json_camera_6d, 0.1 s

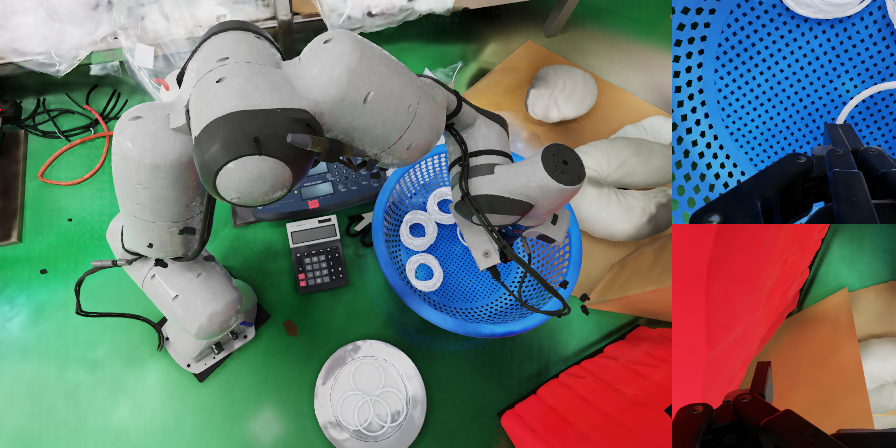R 464 259 503, 35 3 94, -71 -64 29, 89. L 317 45 887, 0 37 93, -32 -88 35, 4. Camera 963, 0 -38 -93
{"right": {"position": [0.464, 0.259, 0.503], "rotation": [-0.606, 0.769, 0.202, -0.713, -0.638, 0.291], "gripper": 0.089}, "left": {"position": [0.317, 0.045, 0.887], "rotation": [-0.946, 0.300, -0.122, -0.324, -0.877, 0.354], "gripper": 0.004}}

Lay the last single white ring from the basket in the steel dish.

{"right": {"position": [0.464, 0.259, 0.503], "rotation": [-0.606, 0.769, 0.202, -0.713, -0.638, 0.291], "gripper": 0.089}, "left": {"position": [0.303, 0.051, 0.870], "rotation": [-0.946, 0.301, -0.122, -0.325, -0.877, 0.355], "gripper": 0.000}}
